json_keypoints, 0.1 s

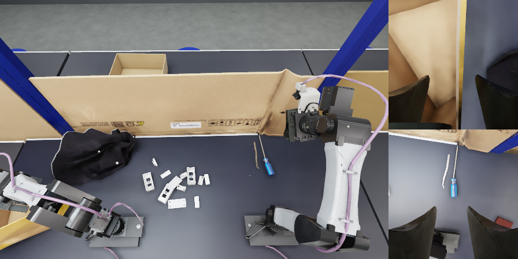R 253 -340 325, 62 7 -78, 15 -99 3, 46. L 92 627 129, 4 60 -80, 100 -8 -1, 69. Camera -104 -3 922, 53 0 -85, -1 -100 0
{"right": {"points": [179.2, -348.5, 419.4, 248.4, -306.9, 324.6, 258.4, -372.5, 326.4]}, "left": {"points": [87.1, 555.8, 225.7, 136.0, 623.9, 128.9, 47.2, 631.0, 130.1]}}

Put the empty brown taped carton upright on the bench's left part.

{"right": {"points": [179.3, -348.5, 419.2, 248.3, -306.3, 324.4, 258.6, -373.1, 326.2]}, "left": {"points": [88.2, 552.0, 221.7, 141.9, 614.2, 123.4, 52.4, 623.0, 121.2]}}
